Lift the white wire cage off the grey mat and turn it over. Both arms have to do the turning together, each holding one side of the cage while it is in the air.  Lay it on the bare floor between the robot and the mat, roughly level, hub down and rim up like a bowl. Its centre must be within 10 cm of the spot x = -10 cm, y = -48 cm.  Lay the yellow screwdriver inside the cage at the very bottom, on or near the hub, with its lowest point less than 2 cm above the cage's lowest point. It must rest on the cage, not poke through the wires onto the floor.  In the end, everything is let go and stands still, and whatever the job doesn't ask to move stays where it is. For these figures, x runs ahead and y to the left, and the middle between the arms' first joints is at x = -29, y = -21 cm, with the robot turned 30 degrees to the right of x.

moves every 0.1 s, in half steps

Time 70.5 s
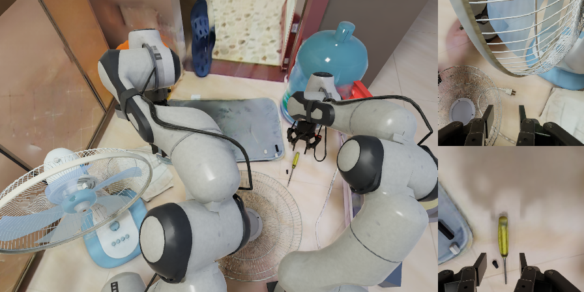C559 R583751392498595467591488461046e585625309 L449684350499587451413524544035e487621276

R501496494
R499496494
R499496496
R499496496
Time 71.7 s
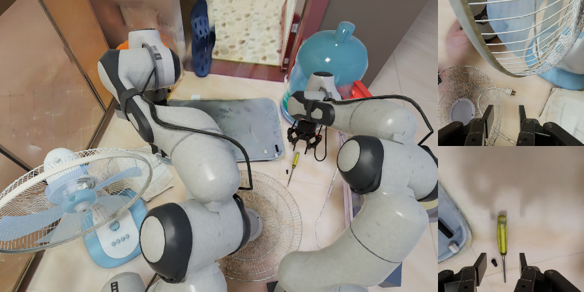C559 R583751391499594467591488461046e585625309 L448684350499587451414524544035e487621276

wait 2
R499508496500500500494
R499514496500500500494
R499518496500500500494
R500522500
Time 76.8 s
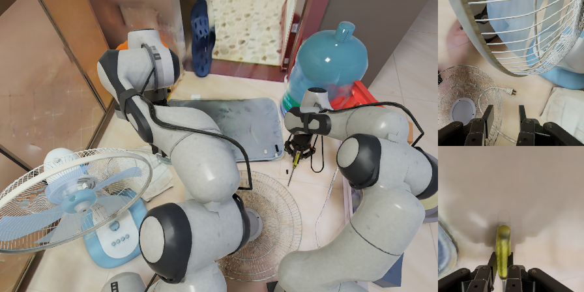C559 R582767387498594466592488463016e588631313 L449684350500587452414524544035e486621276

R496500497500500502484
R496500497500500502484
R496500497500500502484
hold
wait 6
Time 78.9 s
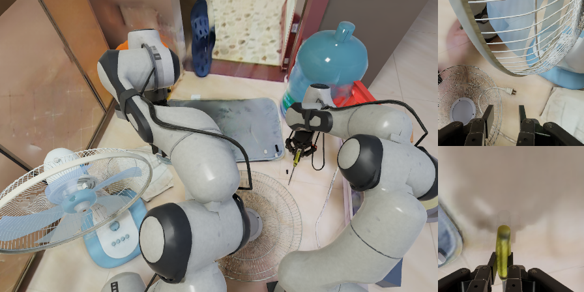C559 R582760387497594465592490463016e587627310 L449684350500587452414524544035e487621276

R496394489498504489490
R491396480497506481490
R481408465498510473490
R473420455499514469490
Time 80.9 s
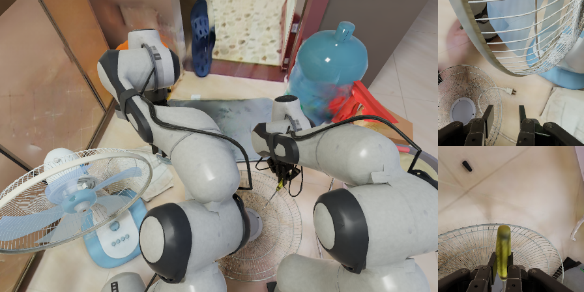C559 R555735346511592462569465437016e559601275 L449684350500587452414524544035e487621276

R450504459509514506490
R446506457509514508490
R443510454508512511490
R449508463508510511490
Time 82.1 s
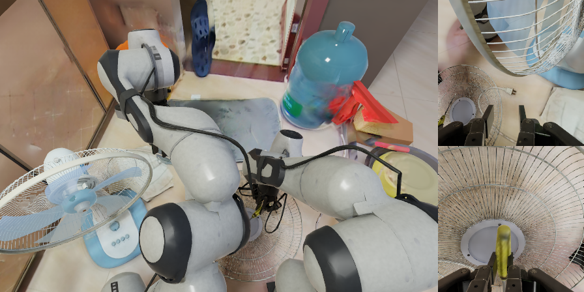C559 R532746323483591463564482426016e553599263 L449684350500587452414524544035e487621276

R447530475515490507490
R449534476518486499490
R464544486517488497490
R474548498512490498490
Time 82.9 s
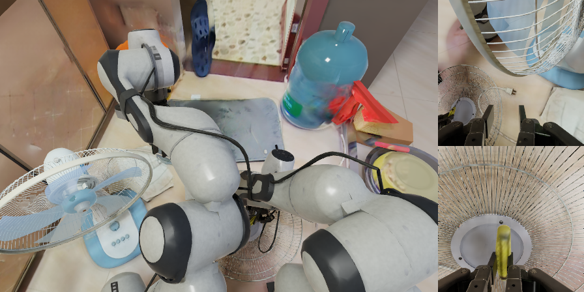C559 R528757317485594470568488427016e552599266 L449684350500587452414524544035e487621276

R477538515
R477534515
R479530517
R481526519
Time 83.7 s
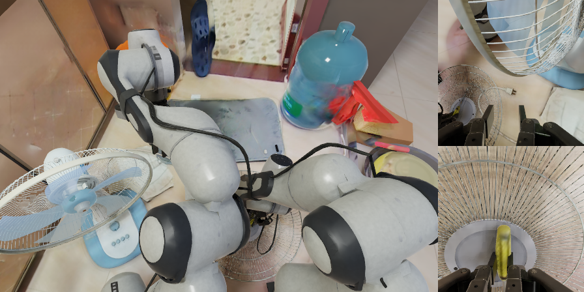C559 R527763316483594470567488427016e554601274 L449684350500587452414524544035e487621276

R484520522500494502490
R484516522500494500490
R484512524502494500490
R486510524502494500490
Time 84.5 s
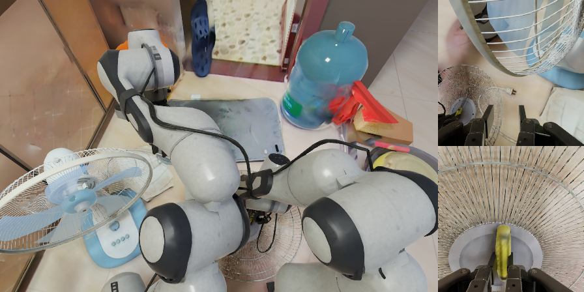C559 R526764319484594470569489429016e554601277 L449684350500587452414524544035e487621276

R491506507
R496504501
hold
hold
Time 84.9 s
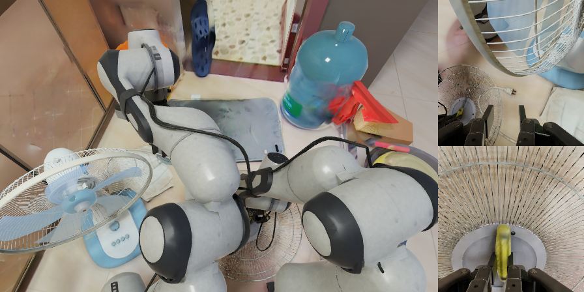C559 R525765319484594470569489429016e555602279 L449684350500587452414524544035e487621276

R498500500500502500524
R498500500500502500524
R498500500500502500524
R498500498500502500516
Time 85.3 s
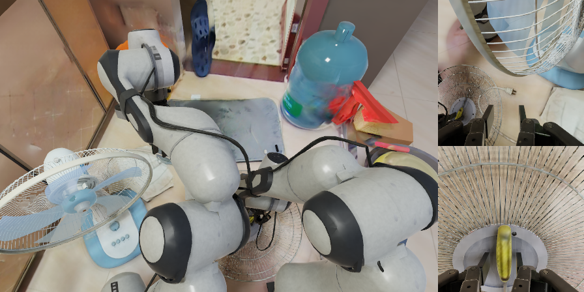C559 R525765319483594470569489429039e555602280 L449684350500587452414524544035e487621276

hold
R501498496
R500496498
R500496498
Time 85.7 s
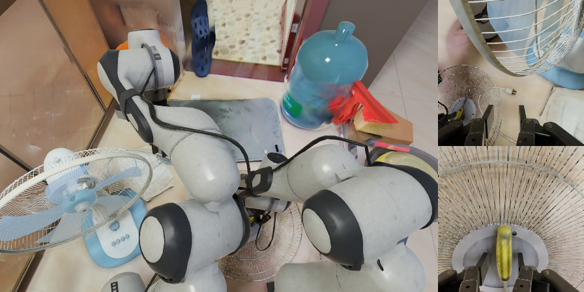C559 R525765319483594470569489428040e555602280 L449684350500587452414524544035e487621276

R502496498
R502496498
R502496498
R502496498
R502494498
R502492498
R502482498
R502472500
R508446503
R512422504
R522392516
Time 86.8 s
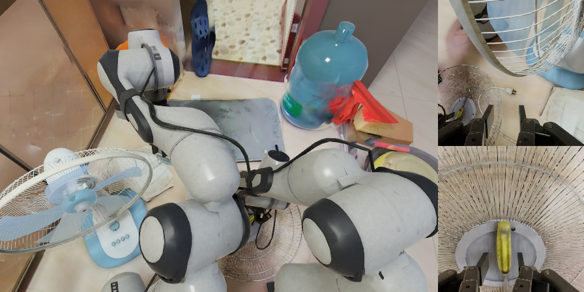C559 R525761320483594469568488428040e554601274 L449684350500587452414524544035e486621276

R534372528
R551358545
R568354558
R581366564
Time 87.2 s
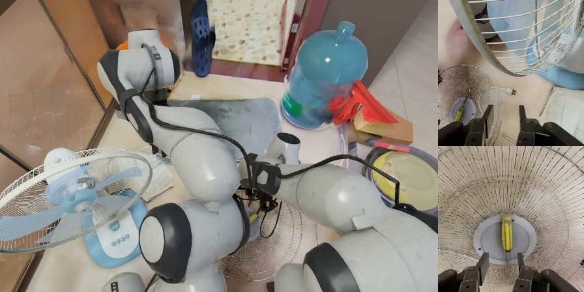C559 R530742327482594471567490426040e552598258 L449684350500587452414524544035e486621276

R592380568500494498500
R574422546498494498500
R551458524496494497500
R532486505494492497500
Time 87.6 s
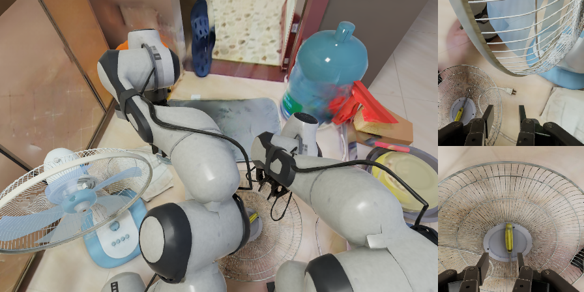C559 R537730334481594473566492426040e551598252 L449684350500587452414524544035e486621276

R523496494494492497500
R521498493494492497500
R521498495494492497500
R518498499496494497500
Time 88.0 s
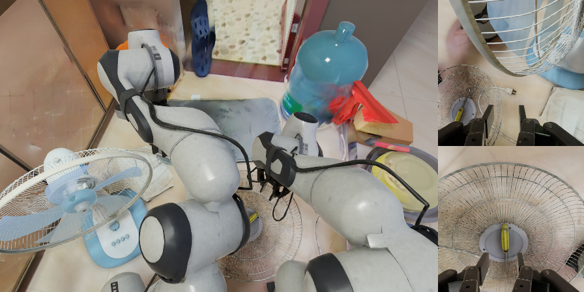C559 R539730333483594471568490427040e551598252 L449684350500587452414524544035e486621276

R512498502
R504500503
hold
R496502501
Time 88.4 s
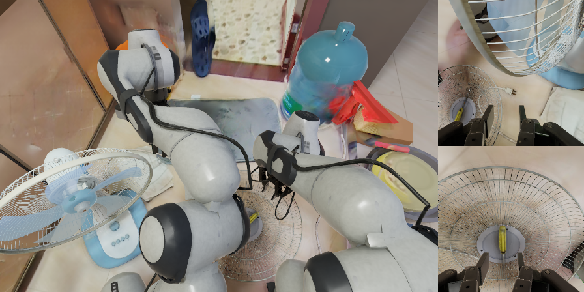C559 R540730334484594470569489428040e551598253 L449684350500587452414524544035e486621276

R498502502
hold
hold
hold
hold
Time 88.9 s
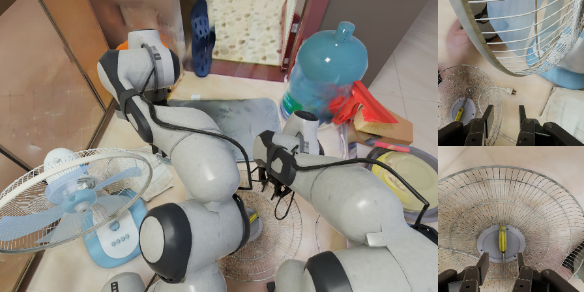C559 R540730334484594470569489428040e551598253 L449684350500587452414524544035e486621276

hold
hold
hold
hold
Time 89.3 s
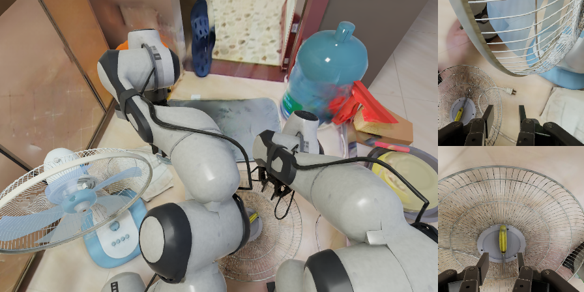C559 R540730334484594470569489428040e551598254 L449684350500587452414524544035e486621276

hold
hold
hold
hold
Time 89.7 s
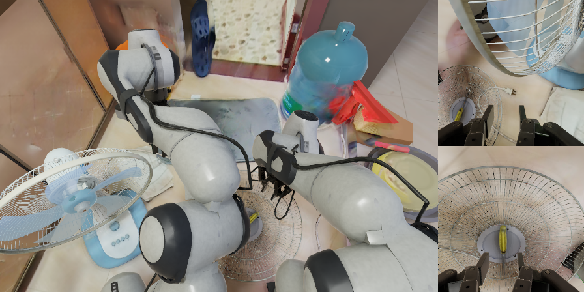C559 R540730334484594470569489428040e551598254 L449684350500587452414524544035e486621276

hold
hold
hold
hold
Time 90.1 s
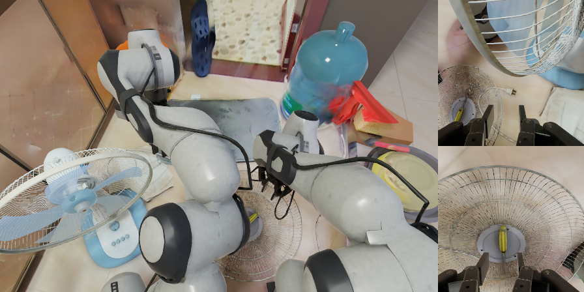C559 R540730334484594470569489428040e551598254 L449684350500587452414524544035e486621276

hold
hold
hold
hold
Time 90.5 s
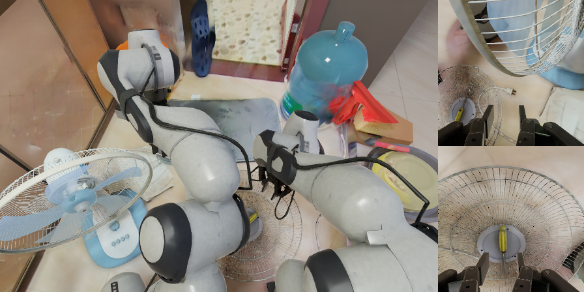C559 R540730334484594470569489428040e551598254 L449684350500587452414524544035e486621276

done
